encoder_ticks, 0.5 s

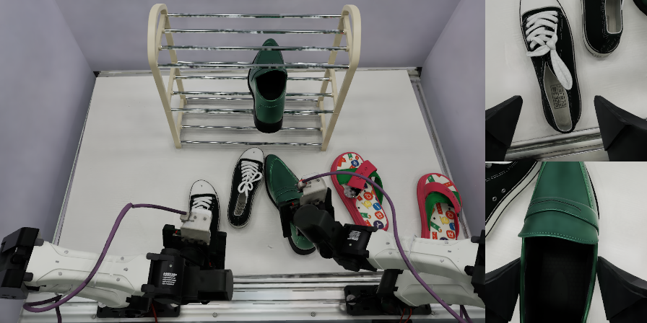R joints 62 67 24 3 37 26, 214 -96 78, 82 25 -52, 30 -95 1, 81. L joints -92 57 34 -57 -58 -78, 121 149 112, 84 -12 -53, -15 -99 0, 81. Camera -144 44 952, 50 0 -87, -1 -100 -1
2748,2807,2319,2081,2468,2342,81,1001,2693,2433,1395,1392,1162,81

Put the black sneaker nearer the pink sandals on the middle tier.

2758,2738,2453,1847,2501,2371,40,1150,2777,2384,1609,1403,1230,79
